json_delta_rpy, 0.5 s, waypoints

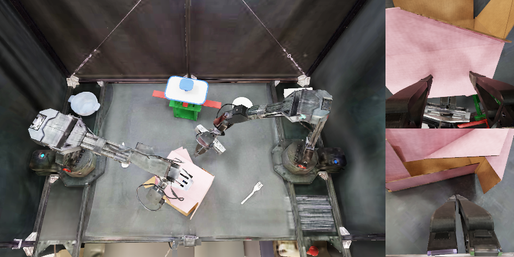R 20 -28 54, -49 61 -62, 71 69 11, 0. L -91 46 152, 15 -10 -98, 57 82 0, 58. Camera -308 4 1033, 42 -2 -91, -2 -100 1

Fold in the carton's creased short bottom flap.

{"right": {"position": {"x": 52.5, "y": 41.8, "z": 19.2}, "rotation": {"roll": -5.5, "pitch": -25.2, "yaw": 20.3}}, "left": {"position": {"x": 5.0, "y": 1.9, "z": -7.0}, "rotation": {"roll": 1.1, "pitch": -0.3, "yaw": 0.8}}}
